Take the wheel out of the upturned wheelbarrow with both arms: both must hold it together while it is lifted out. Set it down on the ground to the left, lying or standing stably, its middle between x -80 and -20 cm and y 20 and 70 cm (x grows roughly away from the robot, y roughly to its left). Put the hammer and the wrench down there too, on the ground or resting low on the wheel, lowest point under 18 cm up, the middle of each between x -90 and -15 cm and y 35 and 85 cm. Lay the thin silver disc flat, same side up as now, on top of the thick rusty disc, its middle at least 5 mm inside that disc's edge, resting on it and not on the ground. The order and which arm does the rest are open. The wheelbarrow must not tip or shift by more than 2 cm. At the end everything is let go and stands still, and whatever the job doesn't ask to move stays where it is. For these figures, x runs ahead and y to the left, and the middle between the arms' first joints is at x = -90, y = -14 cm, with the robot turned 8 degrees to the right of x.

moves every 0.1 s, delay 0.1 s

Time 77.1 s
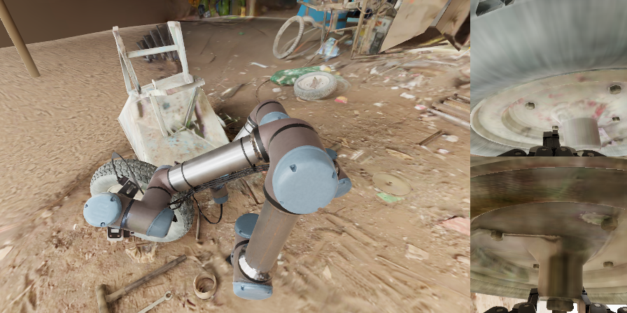C536 R412664415405516475485401494047 L405652388473569567581553477001

R504496503500500501515 L497499489
R507498509 L496499487
R509500514 L496499486
R511501517 L496499486
R512501518 L496499486
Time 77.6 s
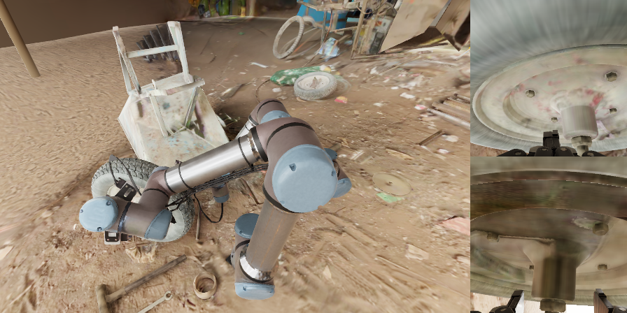C536 R413663416405515474486401494070 L404652385473569567582553477001

R510501516 L497499489
R509501514 L497499492
R506501510 L498499495
R504501507 L499499497
R502501505
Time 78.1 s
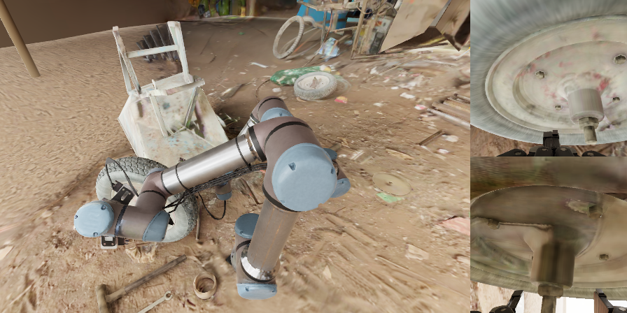C536 R416663420405515474486401494070 L403652382473569567582553477001

R501501503
R500501502
hold
hold
hold
